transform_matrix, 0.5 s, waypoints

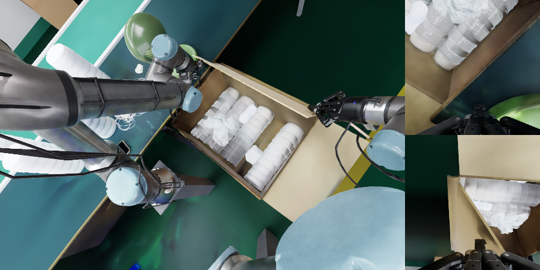R 596 -32 17, -6 73 -68, -99 -10 -3, 0. L 506 483 17, 28 25 -93, -66 76 1, 0. Camera 263 -49 698, 3 40 -92, 60 -74 -31
right matrix: 0.092 -0.994 -0.057 0.596 -0.670 -0.104 0.735 -0.032 -0.736 -0.030 -0.676 0.017; gripper: 0.000
left matrix: -0.703 -0.656 0.276 0.506 -0.608 0.755 0.246 0.483 -0.369 0.005 -0.929 0.017; gripper: 0.000

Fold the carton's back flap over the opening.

right matrix: 0.093 -0.994 -0.055 0.596 -0.671 -0.103 0.734 -0.032 -0.735 -0.031 -0.677 0.017
left matrix: -0.700 -0.658 0.279 0.508 -0.609 0.753 0.247 0.495 -0.373 0.003 -0.928 0.018
